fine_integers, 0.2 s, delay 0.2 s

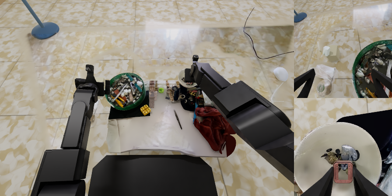R 688 -228 59, 37 -4 -93, -9 -100 1, 33. L 609 272 146, 83 10 -55, 2 -99 -15, 99. Base. Camera 217 23 666, 50 0 -87, -1 -100 0
68835,-22798,5886,30553,-1343,5924,3285,60949,27243,14640,-26436,778,-14164,9919,0,0,0

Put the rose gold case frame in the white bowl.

68954,-22669,5984,30555,-1345,5966,2943,60948,27244,14635,-26437,778,-14163,9915,-12,0,2
